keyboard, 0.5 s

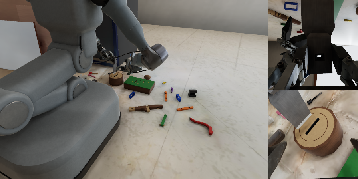R -108 632 1196, -47 63 62, 88 41 25, 101. L -160 550 1258, 75 46 -49, 50 11 86, 33. Camera 755, 0 56 83, 100 0 0

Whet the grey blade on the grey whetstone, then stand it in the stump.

L> f15 s1 x33
